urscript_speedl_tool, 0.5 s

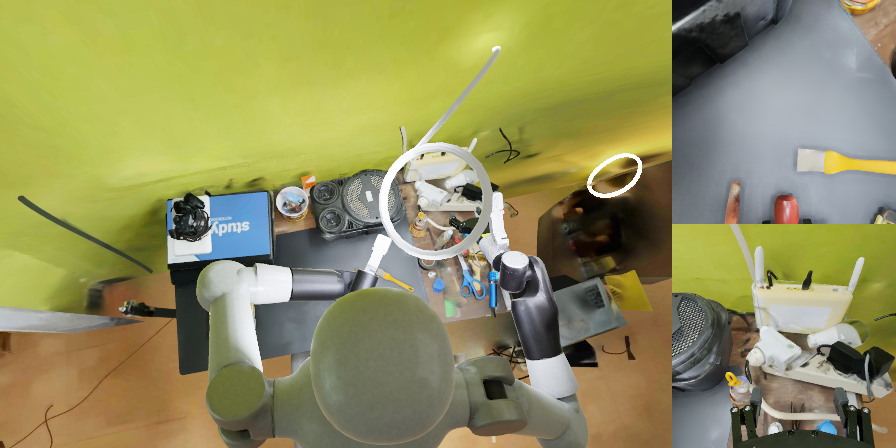R 347 1148 446, -19 57 80, 98 2 22, 69. L 70 1342 278, 9 97 21, 92 0 -39, 31. Camera 1360, -1 94 34, 100 2 0

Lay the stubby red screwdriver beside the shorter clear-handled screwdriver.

speedl(in_tool([0.000, 0.000, 0.000, 0.00, 0.00, 0.00]), a=5) # right
rq_move(0) # right
speedl(in_tool([0.002, 0.000, -0.024, 0.00, 0.00, 0.00]), a=5) # left
rq_move(255) # left
